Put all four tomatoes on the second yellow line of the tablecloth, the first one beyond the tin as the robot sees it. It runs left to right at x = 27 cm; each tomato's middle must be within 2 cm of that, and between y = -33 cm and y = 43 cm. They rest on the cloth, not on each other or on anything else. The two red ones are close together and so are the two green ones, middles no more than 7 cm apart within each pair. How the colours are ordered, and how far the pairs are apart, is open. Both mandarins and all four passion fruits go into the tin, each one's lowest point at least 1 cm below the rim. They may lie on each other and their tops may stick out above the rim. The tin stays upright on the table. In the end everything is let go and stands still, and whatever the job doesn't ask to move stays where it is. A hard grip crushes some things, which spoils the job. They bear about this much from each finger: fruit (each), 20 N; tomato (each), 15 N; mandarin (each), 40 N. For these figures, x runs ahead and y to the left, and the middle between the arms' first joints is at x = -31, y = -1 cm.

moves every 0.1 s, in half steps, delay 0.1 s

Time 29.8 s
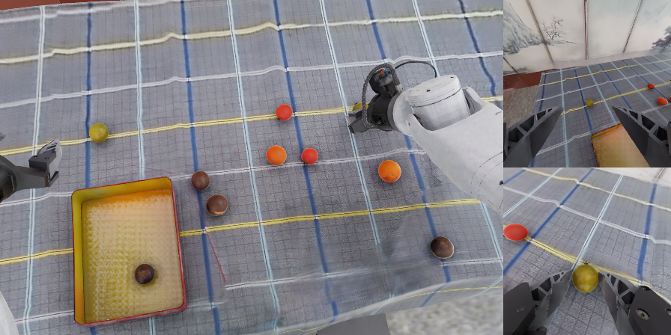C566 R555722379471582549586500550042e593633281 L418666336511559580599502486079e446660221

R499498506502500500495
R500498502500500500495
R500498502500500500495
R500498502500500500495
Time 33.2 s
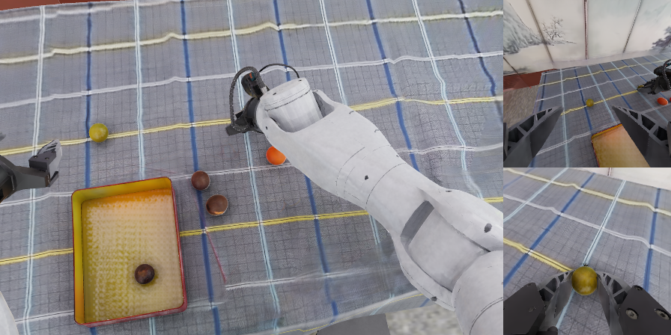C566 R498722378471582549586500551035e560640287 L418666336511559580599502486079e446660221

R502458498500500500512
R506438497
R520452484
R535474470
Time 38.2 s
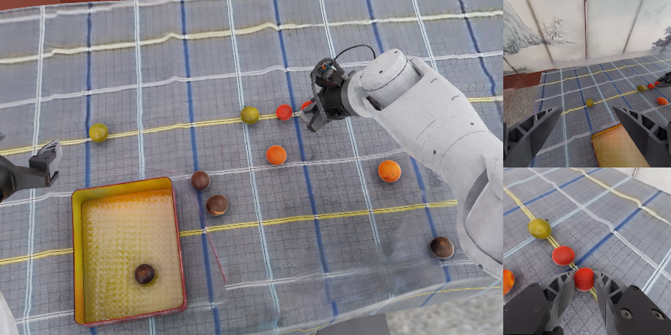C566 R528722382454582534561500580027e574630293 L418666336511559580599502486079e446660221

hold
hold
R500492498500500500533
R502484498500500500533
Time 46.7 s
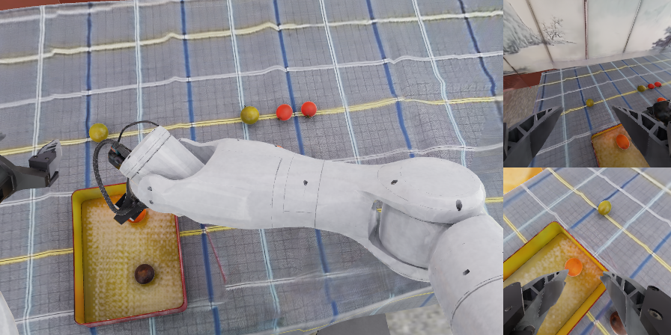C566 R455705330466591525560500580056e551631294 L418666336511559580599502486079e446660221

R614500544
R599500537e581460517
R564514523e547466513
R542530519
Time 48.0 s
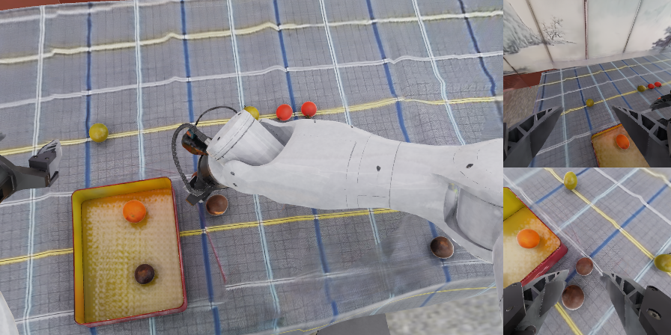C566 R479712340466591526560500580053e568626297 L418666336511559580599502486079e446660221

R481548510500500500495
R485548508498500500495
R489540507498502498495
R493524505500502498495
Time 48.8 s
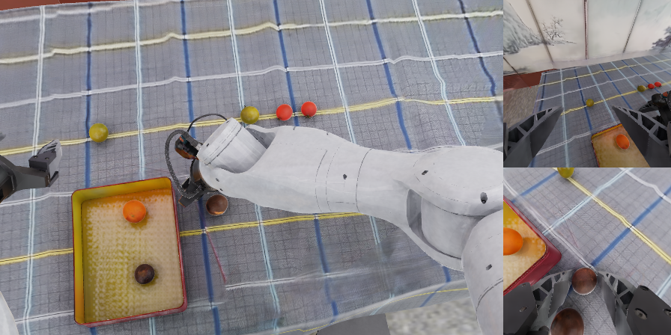C566 R474722342466591526561500579040e560629296 L418666336511559580599502486079e446660221

R502502498500500500495
R502502498500500500495
R502502498500500500495
R500502498500500500495
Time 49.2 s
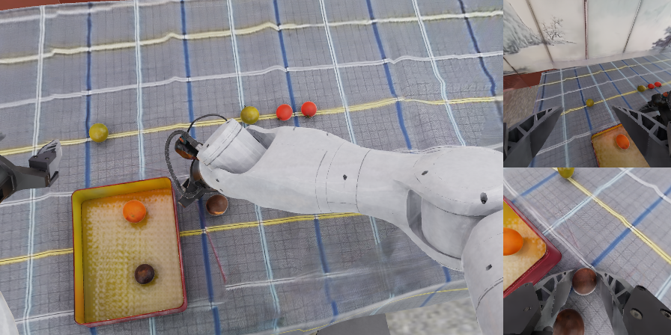C566 R474723342466590526561500579037e560629296 L418666336511559580599502486079e446660221

R500492498498500500506
R500482498
R496446498
R492414499
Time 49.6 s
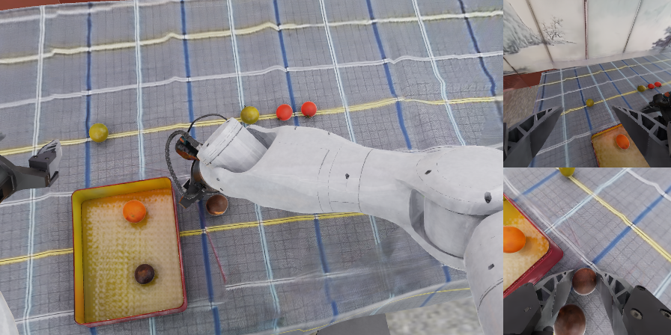C566 R475721341467591525561500579037e561628297 L418666336511559580599502486079e446660221

R475410487
R465422474
R440454443
R422480423e456510497
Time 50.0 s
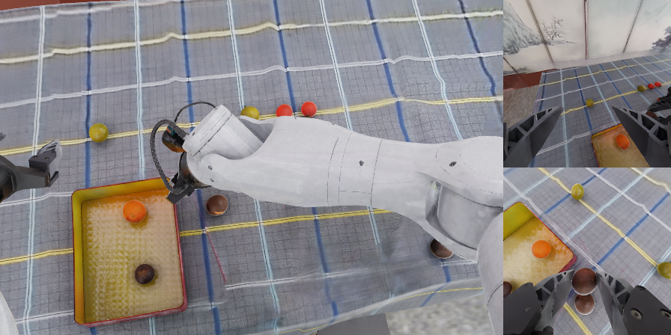C566 R471706337468591526562499579037e563626298 L418666336511559580599502486079e446660221

R406496397e439518491
R408498398
R421506413
R437514427
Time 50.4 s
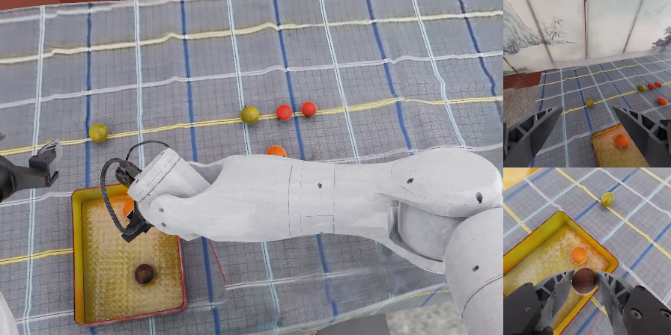C566 R455705320467591526561500579037e552630295 L418666336511559580599502486079e446660221

R464548458
R477576471
R495576487
R499556494
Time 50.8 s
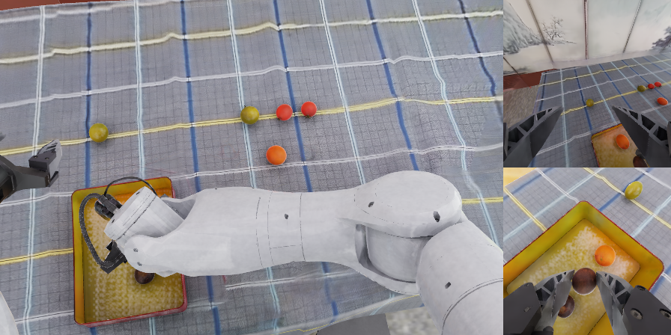C566 R447715312466590525561500579037e545634291 L418666336511559580599502486079e446660221

R498532500
R500520500
R498508500
hold
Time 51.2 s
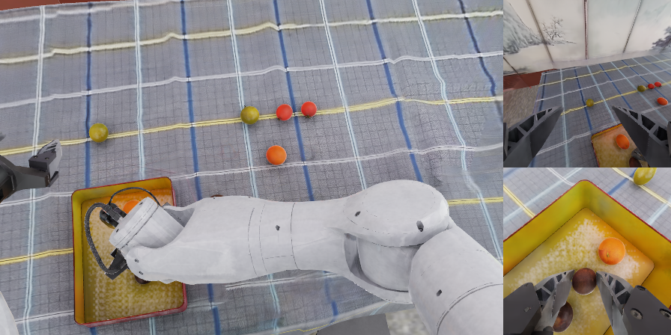C566 R448721311466591525561500579037e542636289 L418666336511559580599502486079e446660221

hold
hold
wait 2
R500488500502500500528
R500478500502500500528
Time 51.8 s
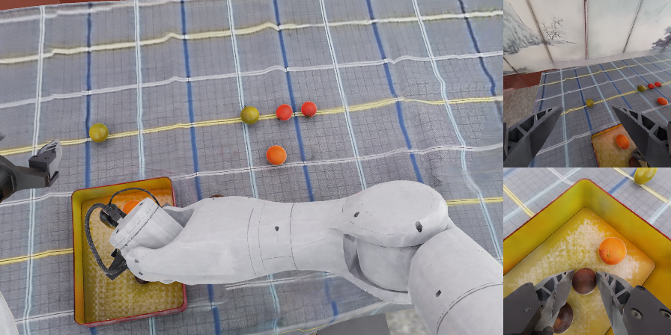C566 R447721311467591526561500579041e543636289 L418666336511559580599502486079e446660221

R513442505500500500518
R529412515
R563418535
R596440547
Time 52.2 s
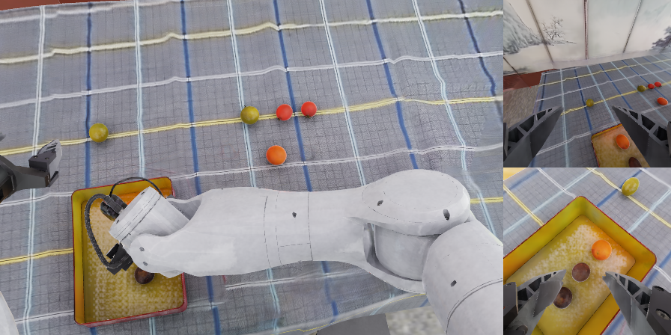C566 R452710312467591525561500579063e550633292 L418666336511559580599502486079e446660221

R627474558
R629492556
R619512551
R606524544
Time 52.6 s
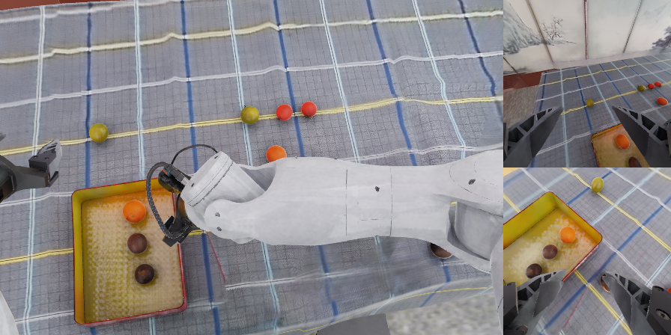C566 R475706322466591526561500579063e570628295 L418666336511559580599502486079e446660221

R566528525
R535530514
R510516503
R508508501
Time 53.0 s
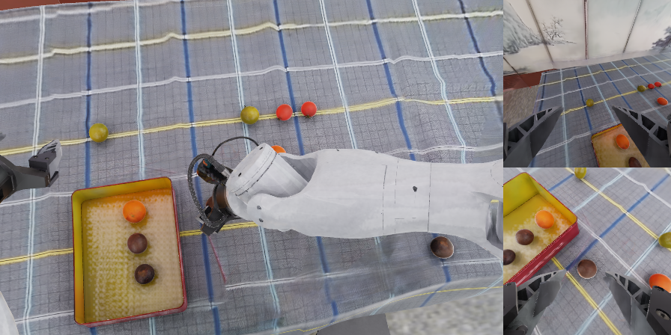C566 R486711327466590526561500579063e579626294 L418666336511559580599502486079e446660221

hold
hold
R500508502500500500495
R498514502500500500495
R489532507500500500494
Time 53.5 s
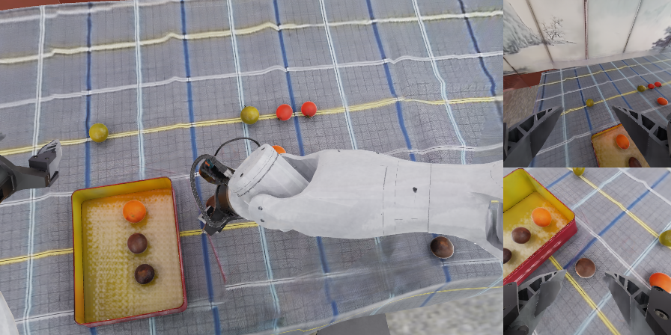C566 R486712327467591526561500579061e579626294 L418666336511559580599502486079e446660221

R483546510500500500494
R485546508498500500494
R489536507498500500494
R493522507500500498494
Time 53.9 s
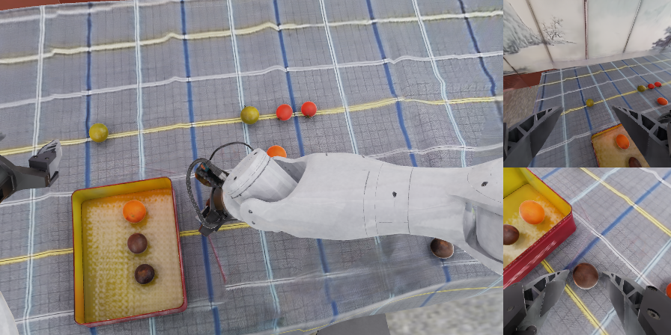C566 R484720329466591526561500579053e574629294 L418666336511559580599502486079e446660221

R496514504500500498494
R496506500500500500494
R498504500500500500494
R498502500500500500494
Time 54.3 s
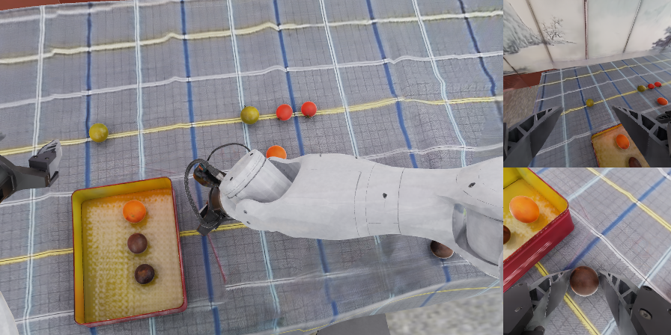C566 R483723330467591526561500579045e572629294 L418666336511559580599502486079e446660221

R498500500500500500494
R498500498500500500494
R498500498500498500495
R498490498500498500495
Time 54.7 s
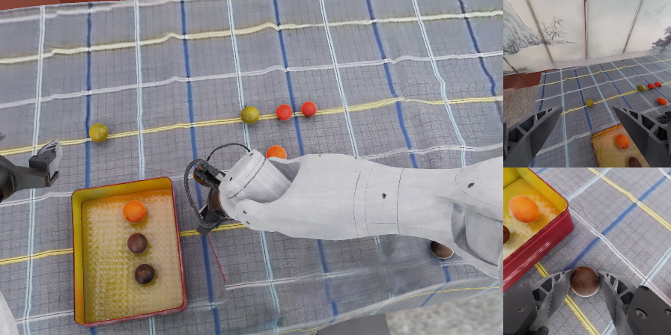C566 R483723330467591526561500579041e572629294 L418666336511559580599502486079e446660221

R500480498500500500506
R496446502
R490416503
R464410498
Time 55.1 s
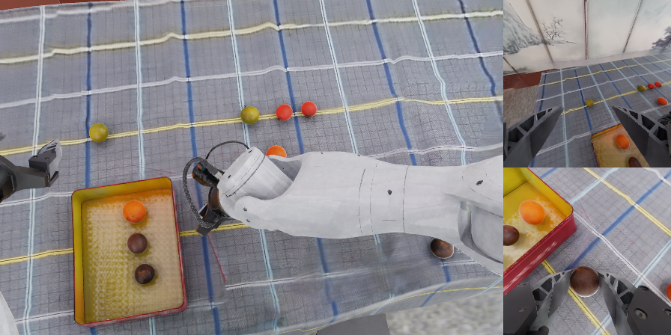C566 R483717329468591525561500579041e573628295 L418666336511559580599502486079e446660221

R447422490
R410454472
R387480464
R372496452
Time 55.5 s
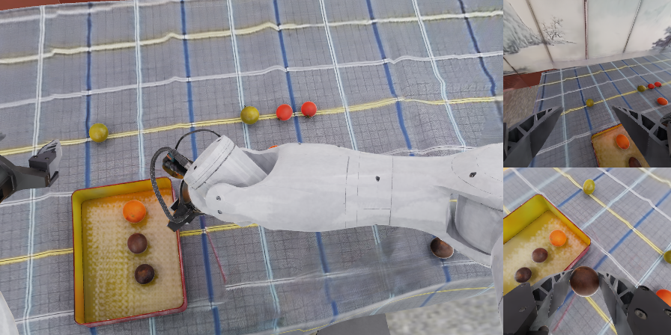C566 R471705325467591526561499579041e566627296 L418666336511559580599502486079e446660221

R370498452
R372504452
R380514457
R413546468
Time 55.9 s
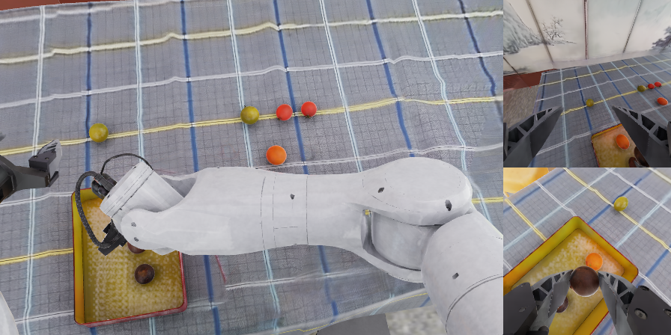C566 R445706316467591526561500579041e544631293 L418666336511559580599502486079e446660221

R442574476
R479574490
R492556495
R500536502
